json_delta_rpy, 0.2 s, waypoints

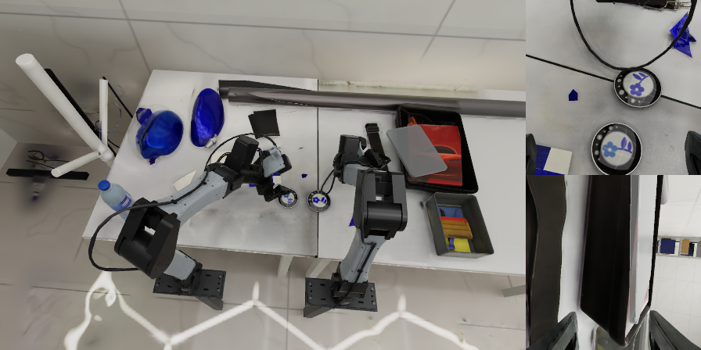R 419 -372 92, 37 -85 -37, 10 -36 93, 46. L 301 -32 155, 28 -77 -57, -94 -34 0, 93. Camera -137 0 931, 50 3 -87, 8 -100 0

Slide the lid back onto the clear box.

{"right": {"position": {"x": 29.4, "y": -17.9, "z": 9.6}, "rotation": {"roll": -8.3, "pitch": -2.9, "yaw": -3.2}, "grip": 0.46}, "left": {"rotation": {"roll": 0.1, "pitch": 0.1, "yaw": 0.0}}}
